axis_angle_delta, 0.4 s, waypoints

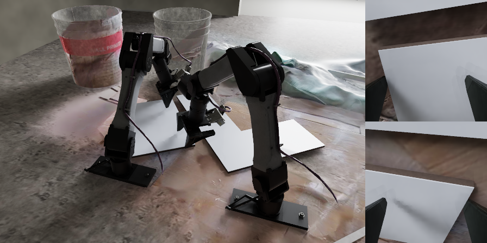R 222 90 20, 11 13 -99, -78 -60 -17, 87. L 439 248 25, 3 -34 -94, -84 -52 16, 87. Camera -530 -154 644, 78 26 -57, 32 -95 0

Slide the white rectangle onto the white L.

right position: 3.4 -2.9 1.7; rotation: -0.24 -0.90 -0.36 10.9
left position: -1.5 -4.2 -0.3; rotation: -0.59 0.76 0.26 6.2
